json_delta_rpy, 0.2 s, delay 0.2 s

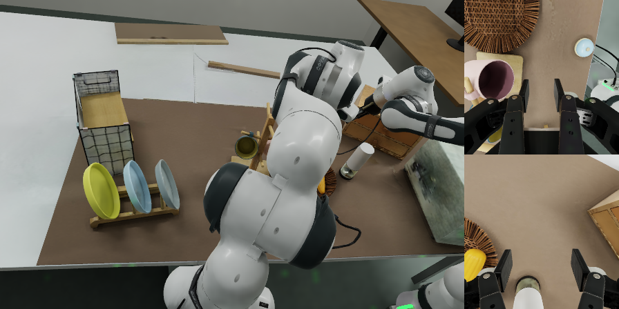R 651 -217 226, 41 6 -91, 38 -92 11, 66. L 402 88 296, -11 -1 -99, -99 1 11, 34. Camera -212 522 966, 64 -21 -74, -11 -98 18

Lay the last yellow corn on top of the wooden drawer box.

{"right": {"position": {"x": -12.1, "y": 13.1, "z": -7.9}, "rotation": {"roll": 0.2, "pitch": -0.9, "yaw": -2.1}}, "left": {"position": {"x": -4.7, "y": 18.5, "z": 4.0}, "rotation": {"roll": 1.4, "pitch": 0.9, "yaw": -2.7}}}
